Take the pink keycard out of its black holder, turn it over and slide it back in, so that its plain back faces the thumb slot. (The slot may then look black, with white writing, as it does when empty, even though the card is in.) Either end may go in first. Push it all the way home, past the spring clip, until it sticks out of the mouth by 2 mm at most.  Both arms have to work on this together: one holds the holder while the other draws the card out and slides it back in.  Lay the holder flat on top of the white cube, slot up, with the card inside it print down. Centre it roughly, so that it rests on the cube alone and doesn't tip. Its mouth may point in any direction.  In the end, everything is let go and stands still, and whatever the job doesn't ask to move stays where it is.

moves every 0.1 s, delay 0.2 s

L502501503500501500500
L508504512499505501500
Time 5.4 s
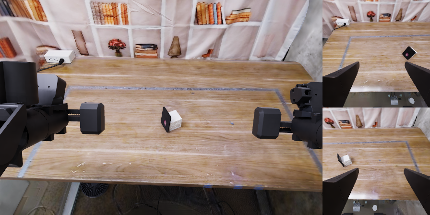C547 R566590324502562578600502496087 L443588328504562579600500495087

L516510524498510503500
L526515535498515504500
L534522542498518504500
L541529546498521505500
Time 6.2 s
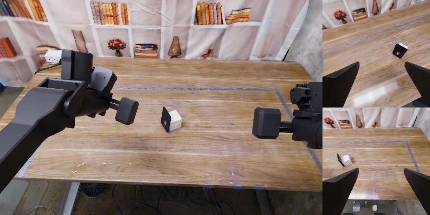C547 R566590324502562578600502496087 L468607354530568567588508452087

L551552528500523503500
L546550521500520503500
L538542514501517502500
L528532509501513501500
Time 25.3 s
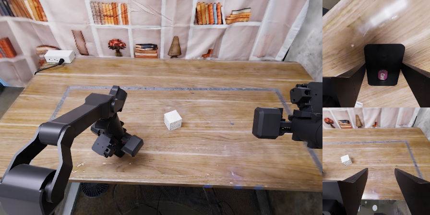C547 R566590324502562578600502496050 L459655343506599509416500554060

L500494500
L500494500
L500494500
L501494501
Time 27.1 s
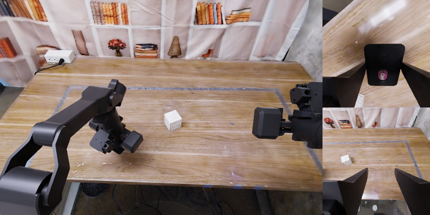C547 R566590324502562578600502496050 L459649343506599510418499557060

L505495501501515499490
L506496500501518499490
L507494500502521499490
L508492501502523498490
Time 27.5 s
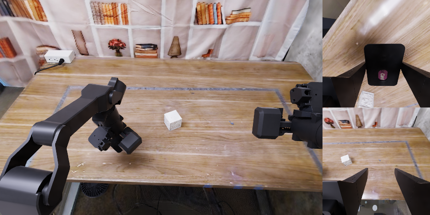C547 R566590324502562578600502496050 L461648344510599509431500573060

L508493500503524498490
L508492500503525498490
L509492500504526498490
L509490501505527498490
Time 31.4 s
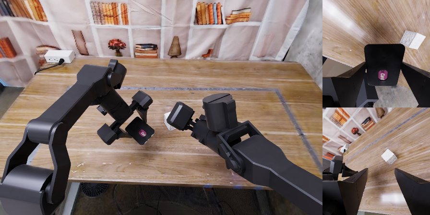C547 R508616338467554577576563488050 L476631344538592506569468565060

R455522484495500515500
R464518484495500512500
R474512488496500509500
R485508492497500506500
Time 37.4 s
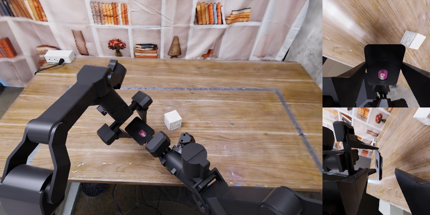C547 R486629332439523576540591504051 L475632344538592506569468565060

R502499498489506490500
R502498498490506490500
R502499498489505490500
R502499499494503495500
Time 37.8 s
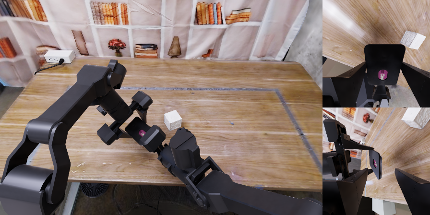C547 R487629331449543575553584488051 L475632344538592506569468565060

hold
hold
hold
hold
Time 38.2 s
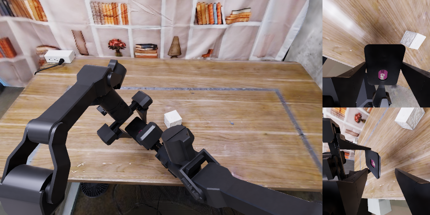C547 R487629331453549574556581482051 L475632344538592506569468565060

R497502504
R493504509
R491506511
R492506511500501499500
R491505511
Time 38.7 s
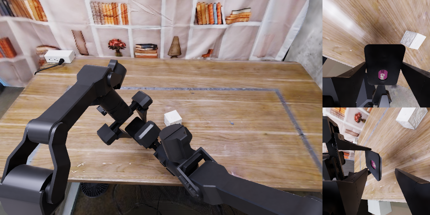C547 R485630334453549574556581482051 L475632344538592506569468565060

R492506511
R492507511
R493507511
R496507507
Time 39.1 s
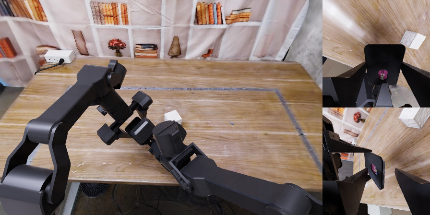C547 R482632338454549574556581481051 L475632344538592506569468565060

R500508503
R502510501
R504512502
R502508501
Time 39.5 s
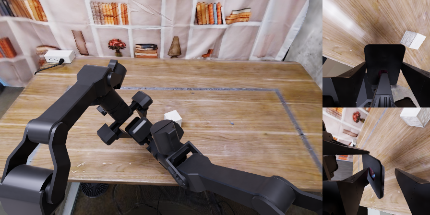C547 R482635340454549574556581482051 L475632344538592506569468565060

R502506500
R504504497 L500498499
R507504494 L500498500
R509504493
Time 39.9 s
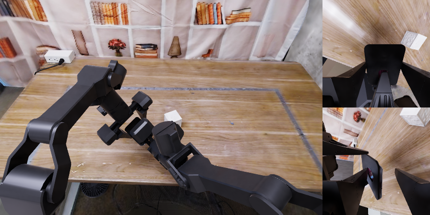C547 R482636340453547574555582483051 L476632344537593505569468565060

R508504492
R508505493 L499499501
R509506493
R508506494
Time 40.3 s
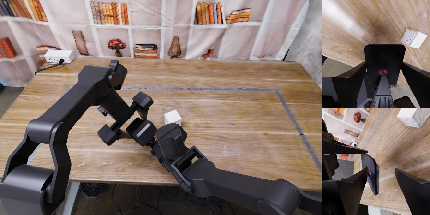C547 R484635338453547575555582483052 L476632343538592505569468565060

R505503496
R502498496
R499493495
R499493496
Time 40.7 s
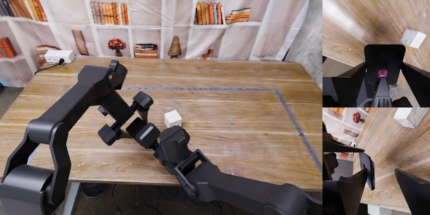C547 R486635336453548574555582483051 L476632343538592505569468564060

R499495498504498503500
R499495498509495508500
R500496497512494511500
R500496496512494511500
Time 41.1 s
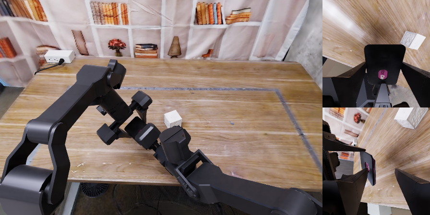C547 R486633335450542576552584488051 L475631344538592506569468565060

R501496496511494510500
R500495496511494510500
R501497497511494511500
R500496496511494511500
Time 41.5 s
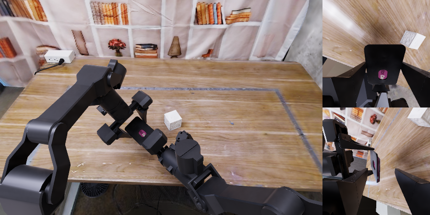C547 R486631334439521576539592506051 L475631344538592506569468565060

R500498497507496506500
R500499499502499502500
hold
hold
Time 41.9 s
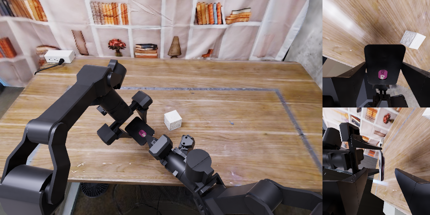C547 R486629333433507574529594517051 L476631344538592506569468565060

hold
hold
R501500499496502496500
R501500498491505491500
R500498498489506489500
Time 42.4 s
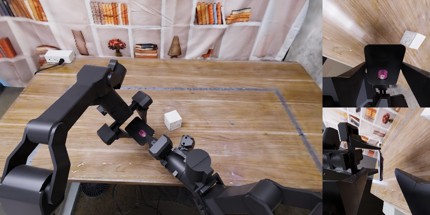C547 R486629333434509574531594515051 L476631344538592506569468565060

R501498498489506489500
R502498498489505490500
R502499499488506490500
R502499498488506489500
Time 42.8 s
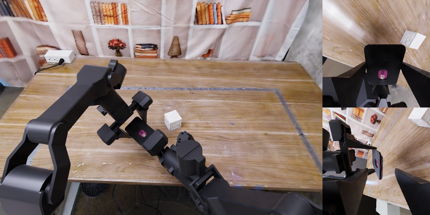C547 R487629332443532576546589498051 L476632344538592506569468565060

R502498498488506489500
R501499498493503494500
hold
hold
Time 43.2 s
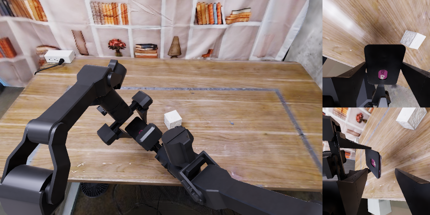C547 R487629331454550574557580481051 L476632344538592506569468565060

hold
hold
R497503504
R493504509501500500500
R491505512
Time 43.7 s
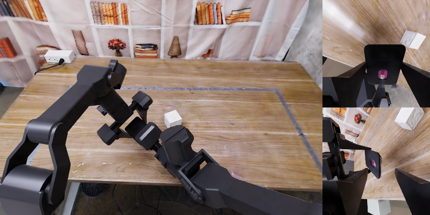C547 R487629332454549574556581481051 L476632344538592506569468565060

R492505511501499500500
R492506510
R493507511501500500500
R492505511
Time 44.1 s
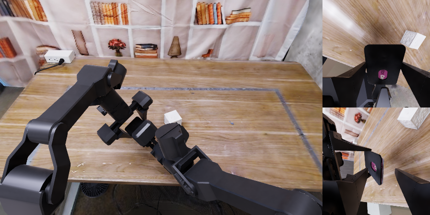C547 R484631336453548574556581483051 L476632344538592506569468565060

R493506510
R497507507
R501507504
R504511503
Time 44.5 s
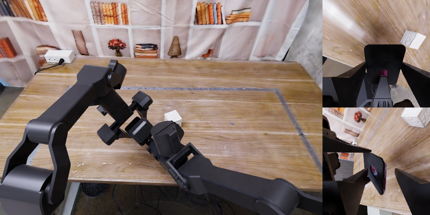C547 R481634340454548575556581483051 L476632344538592506569468565060

R504514502
R502509501
R501505500
R504505497
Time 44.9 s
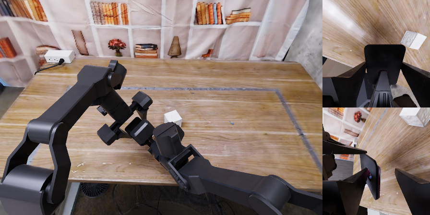C547 R482636340452546575555582484051 L475632344537593505569468565060

R507504495
R508503493
R508504492
R508504493
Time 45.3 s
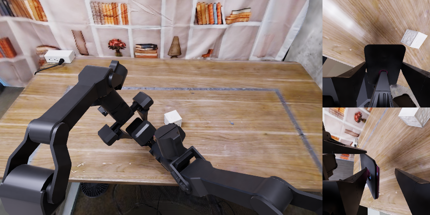C547 R483636339452546575555582485051 L476632343538592505569468564060

R508504493
R506504494
R505504495
R502498496
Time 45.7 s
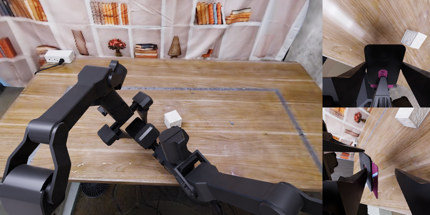C547 R486636337452546575555582485051 L476632343538592505569468564060

R500493495
R499491497
R499494497504497504500
R499495497509495509500
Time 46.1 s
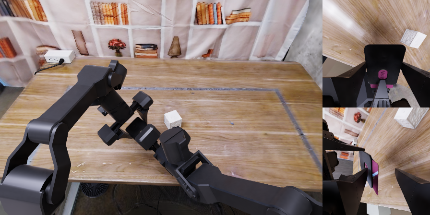C547 R486635335453548574556581484051 L476631344538592506569468565060

R500495497512494511500
R501495497512494511500
R500496496511494511500
R500496496511494511500
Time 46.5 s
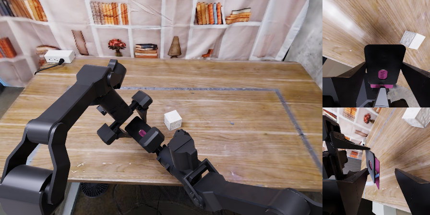C547 R486632334443530576545589499051 L476631344538592506569468564060

R500495497511494510500
R501496496512494510500
R501498498507497506500
R500499499502499503500
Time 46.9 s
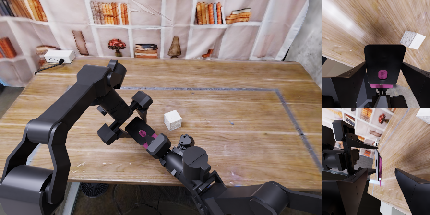C547 R486630333434509574531594517051 L476631344538592506569468565060

hold
hold
hold
hold
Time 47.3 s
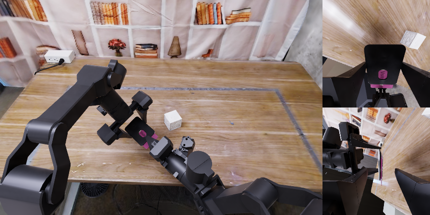C547 R486630333433505574528594519051 L476632344538592506569468565060

hold
R500500500500500500460
R500500501500500500460
R501501500500500499465
R500499500500500500486
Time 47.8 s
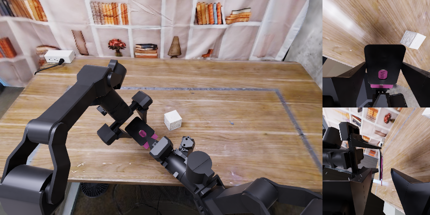C547 R486630333433505574528594519014 L476632344538592506569468565060

hold
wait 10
R504500496
R508500492
R511500489
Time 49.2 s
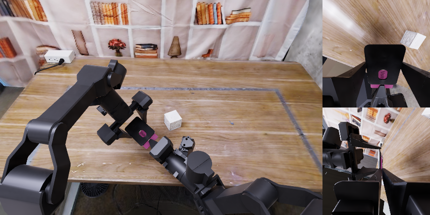C547 R486630332433506574528594519000 L476632344538592505569468564060

R511501488
R508500492
R507500493
R508500492
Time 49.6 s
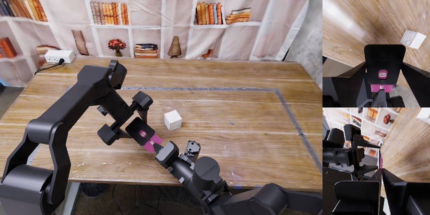C547 R490630328433505574528594519000 L476632344538592505569468564060

R508500491
R508500492
R507501493
R506501494
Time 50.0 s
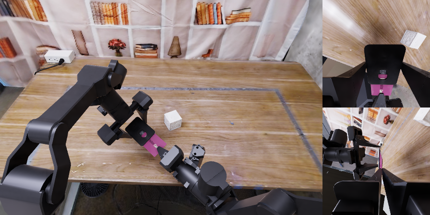C547 R493630325433505574528594519000 L476632344538592505569468565060

R505501495
R504500495
R504500496
R504501496
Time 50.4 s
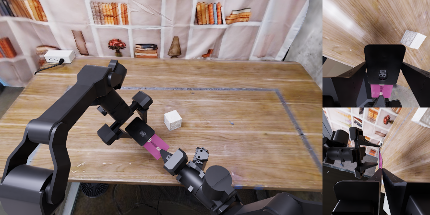C547 R495630323432505574528594519000 L476632344538592505569468565060

R505501496
R504500496
R504500496
R504501496
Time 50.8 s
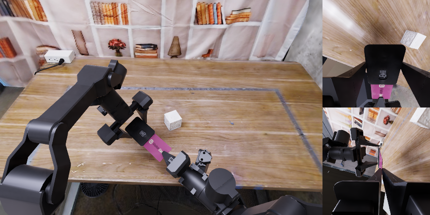C547 R497630321432505574528594519000 L476632344538592506569468565060

R503500497
R503500497
R504501497
R503500496
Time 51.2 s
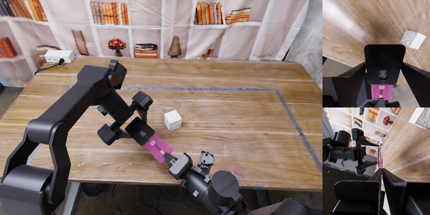C547 R498630320433505574528594519000 L476632344538592506569468565060

R503499496
R504500496
R502500497
R501500499516500483500
